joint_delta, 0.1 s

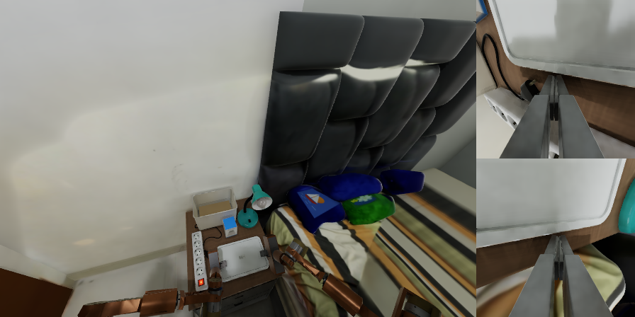R joints 120 -88 -119 -74 0 58 -54, 512 -171 19, 49 10 -87, 85 19 50, 0. L joints 57 102 -20 -64 13 78 -13, 452 105 17, 49 12 -87, -84 -19 -50, 0. Base. Camera 160 2 937, 78 -2 -62, -2 -100 1

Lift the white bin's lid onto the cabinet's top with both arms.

R500504500498503500498500 L502496500493502499500500 B500500500
